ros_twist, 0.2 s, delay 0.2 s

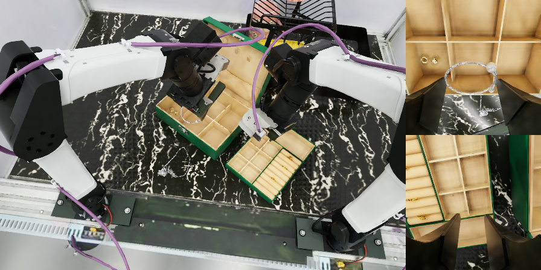R 231 -118 74, -29 33 -90, 69 72 4, 33. L 272 85 94, 31 -19 -93, -54 -84 -1, 69. Camera -121 8 679, 47 6 -88, 12 -99 0

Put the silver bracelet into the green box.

right_twist: {linear: {x: 0.002, y: 0.001, z: -0.082}, angular: {x: 0.00, y: 0.00, z: 0.00}}
right_gripper: {position: 0.032}
left_twist: {linear: {x: -0.003, y: 0.005, z: -0.081}, angular: {x: -0.01, y: -0.01, z: 0.03}}
left_gripper: {position: 0.028}
